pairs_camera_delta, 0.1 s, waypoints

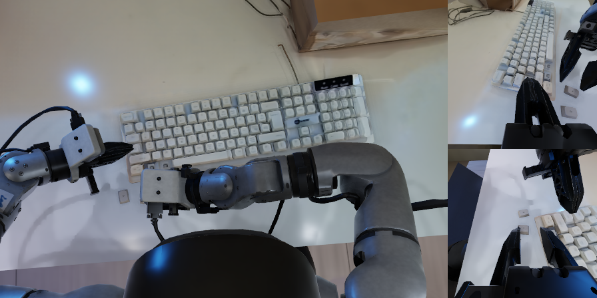R -127 71 662, -80 9 59, 1 -99 17, 32. L -167 0 664, 78 -22 58, 39 90 -19, 0. Camera 689, 0 -19 -98

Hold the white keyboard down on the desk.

R: position x=+26 y=-52 z=-17 rotation rx=-0.7 ry=+10.7 rz=-8.6 grip=-15 | L: position x=+0 y=+4 z=+15 rotation rx=+0.0 ry=-0.4 rz=+0.2
